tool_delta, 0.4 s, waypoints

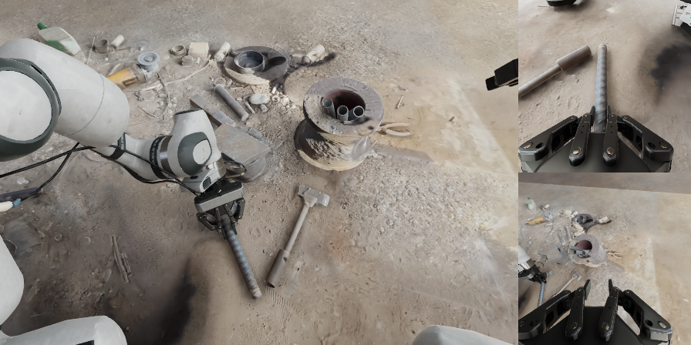R 424 378 466, -17 83 53, 97 4 24, 42. L -103 826 395, 22 85 -48, -91 0 -42, 28. Camera 845, -2 81 59, 100 2 0

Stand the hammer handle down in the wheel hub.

R500500500500500500501 L534487467500500500472
